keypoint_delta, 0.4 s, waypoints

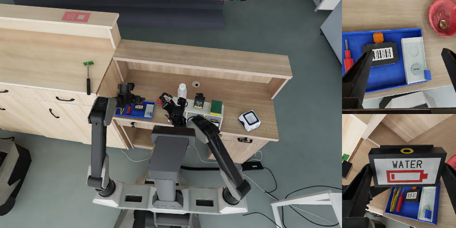R -30 881 636, -34 4 94, 63 75 19, 76. L -219 960 694, 33 71 63, 95 -24 -22, 80. Camera 1104, -1 86 51, 100 1 0

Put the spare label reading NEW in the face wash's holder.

R501540472559586523533497489 L512573496449532520430486496
